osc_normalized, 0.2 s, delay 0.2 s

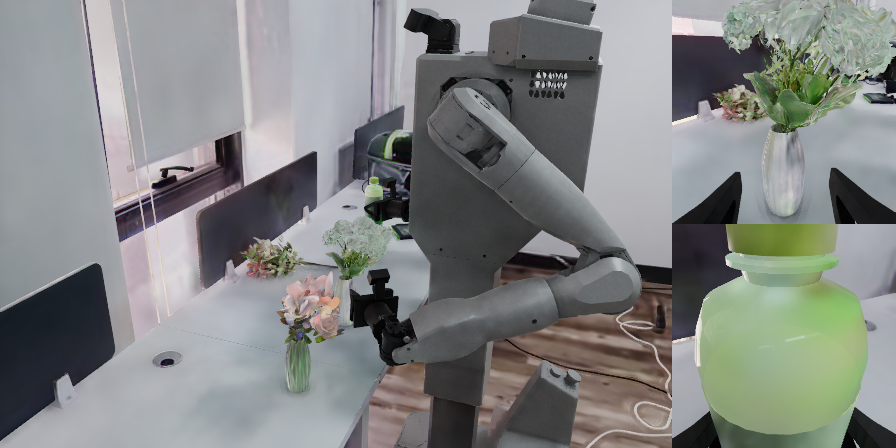R 394 -417 138, 89 -44 -15, -44 -90 0, 60. L 198 243 155, 62 -78 9, -79 -62 0, 53. Camera -207 1418 776, 35 -87 -34, -93 -37 0

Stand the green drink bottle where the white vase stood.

[0.140, 0.113, -0.004, -0.001, 0.005, 0.052, 0.57, 0.000, 0.000, 0.000, 0.000, 0.000, 0.000, -0.21]
